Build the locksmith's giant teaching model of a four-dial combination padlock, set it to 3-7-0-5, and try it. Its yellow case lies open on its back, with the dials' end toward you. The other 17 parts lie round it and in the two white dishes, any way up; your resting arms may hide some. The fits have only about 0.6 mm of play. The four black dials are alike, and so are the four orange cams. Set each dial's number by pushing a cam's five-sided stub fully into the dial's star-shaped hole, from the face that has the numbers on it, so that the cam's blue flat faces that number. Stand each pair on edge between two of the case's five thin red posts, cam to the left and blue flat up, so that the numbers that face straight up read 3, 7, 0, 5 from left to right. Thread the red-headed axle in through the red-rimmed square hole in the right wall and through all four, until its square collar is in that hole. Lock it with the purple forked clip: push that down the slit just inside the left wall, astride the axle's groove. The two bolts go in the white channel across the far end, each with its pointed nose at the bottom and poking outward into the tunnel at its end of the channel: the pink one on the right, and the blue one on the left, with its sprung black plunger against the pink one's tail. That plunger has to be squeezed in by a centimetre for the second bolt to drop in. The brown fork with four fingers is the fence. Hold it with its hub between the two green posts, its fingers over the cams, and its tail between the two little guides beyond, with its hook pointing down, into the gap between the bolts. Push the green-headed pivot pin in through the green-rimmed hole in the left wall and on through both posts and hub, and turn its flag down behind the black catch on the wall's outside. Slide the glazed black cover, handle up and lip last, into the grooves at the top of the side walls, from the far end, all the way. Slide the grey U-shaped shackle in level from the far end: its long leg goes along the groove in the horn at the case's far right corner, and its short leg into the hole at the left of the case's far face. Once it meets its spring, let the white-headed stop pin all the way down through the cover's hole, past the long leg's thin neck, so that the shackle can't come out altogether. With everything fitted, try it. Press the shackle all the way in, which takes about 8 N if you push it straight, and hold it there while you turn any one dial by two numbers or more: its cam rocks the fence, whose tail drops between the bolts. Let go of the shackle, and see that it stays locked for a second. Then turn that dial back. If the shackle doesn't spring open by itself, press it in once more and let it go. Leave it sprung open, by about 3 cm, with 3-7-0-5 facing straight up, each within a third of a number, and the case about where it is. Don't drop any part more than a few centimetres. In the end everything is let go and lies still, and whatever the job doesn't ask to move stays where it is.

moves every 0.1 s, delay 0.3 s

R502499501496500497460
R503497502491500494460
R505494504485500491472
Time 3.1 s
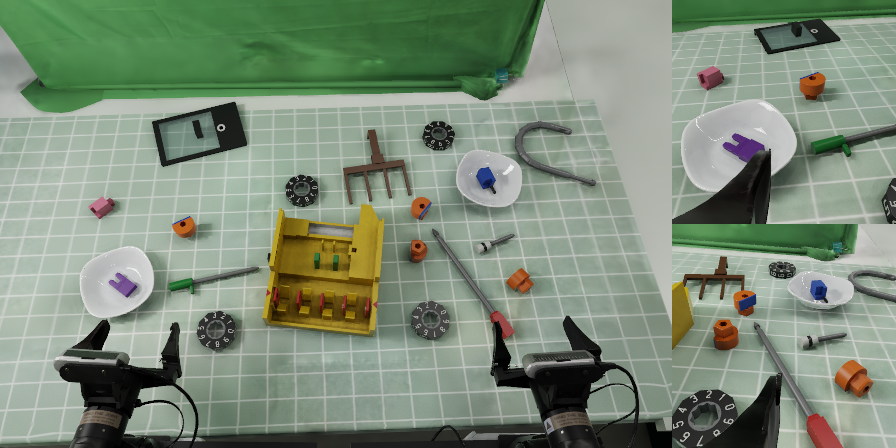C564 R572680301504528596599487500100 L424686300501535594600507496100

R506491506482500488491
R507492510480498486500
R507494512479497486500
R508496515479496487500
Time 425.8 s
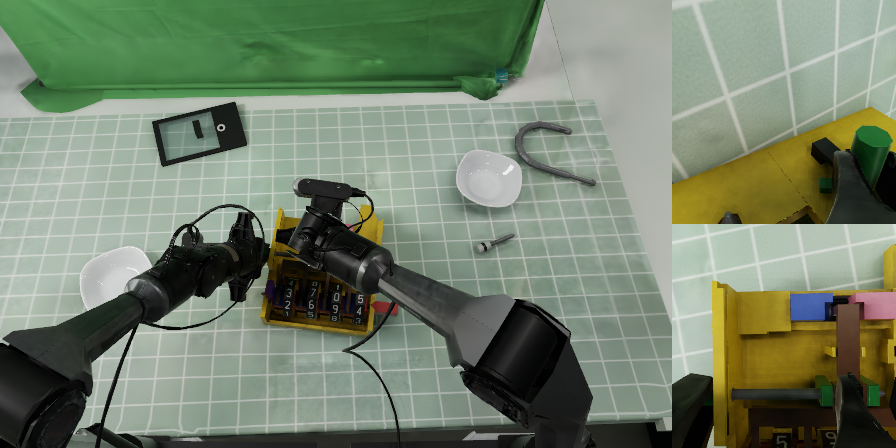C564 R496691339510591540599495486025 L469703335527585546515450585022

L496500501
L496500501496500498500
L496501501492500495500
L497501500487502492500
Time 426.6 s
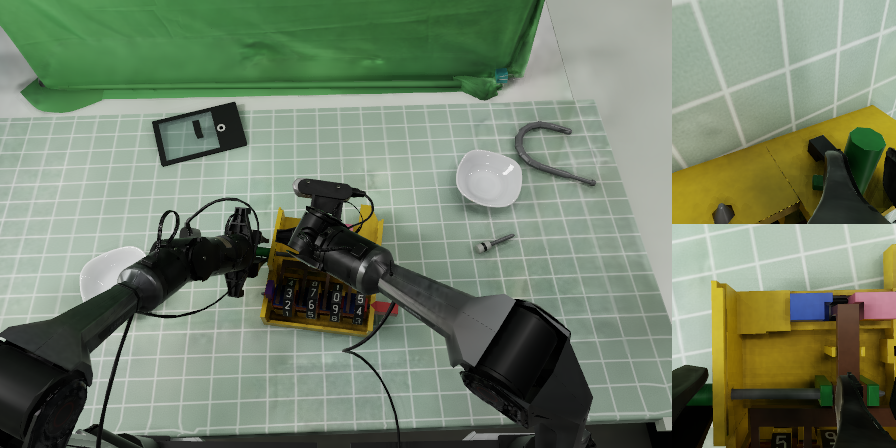C564 R496691339510591540599495486025 L468702335534587536513458590027

L500502495480505487500
L500501495480505487500
L499500495480505487500
L499500495481504487500
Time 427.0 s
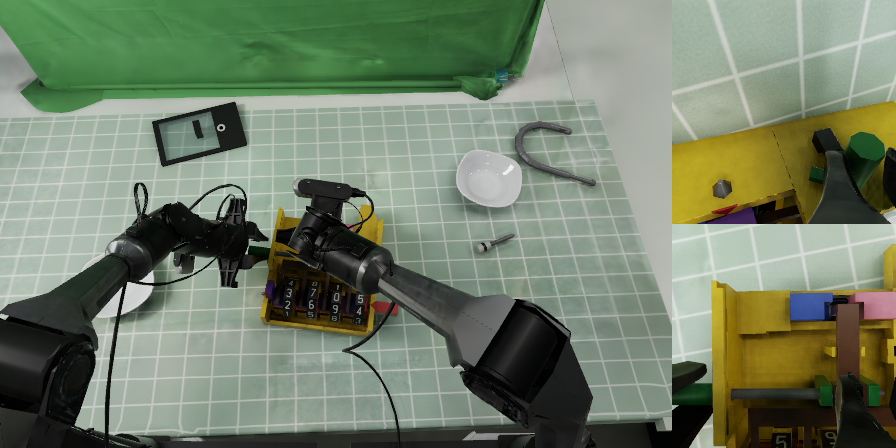C564 R496691339510591540599495486025 L468702335544587520512472595027

L499500495481504487500
L500499495483503489500
L500498495485503490500
L500498495490502494500
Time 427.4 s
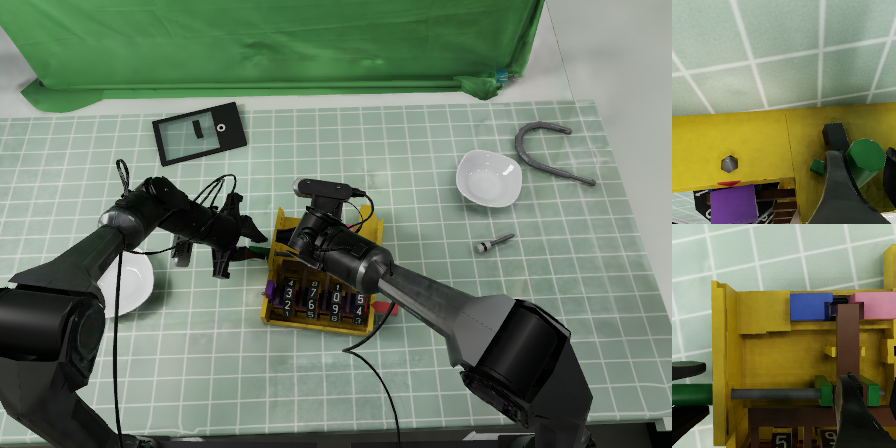C564 R496691339510591540599495486025 L468701335558582498514493599027

L500499496494501496500
L500499497496500498500
L499499497497499499500
L499499497498499499473
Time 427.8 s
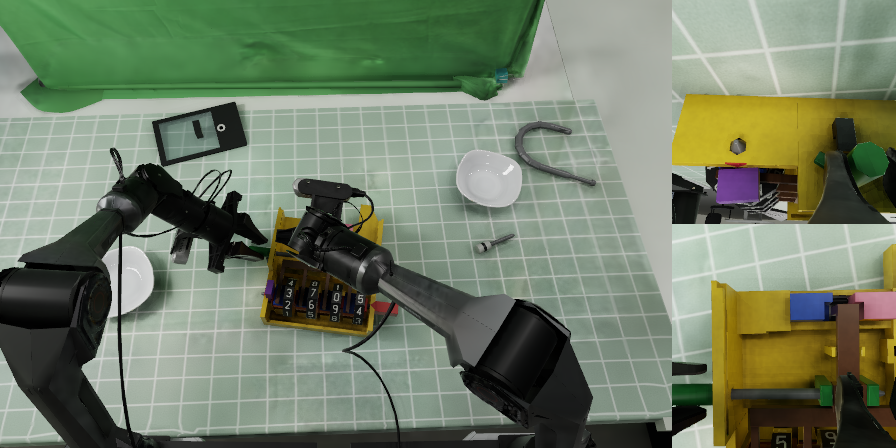C564 R496691339510591540599495486025 L468701334563576487517502599027

L499499497498499499473
L499499500499499499484
L499500500499499499484
L500500499499500499484
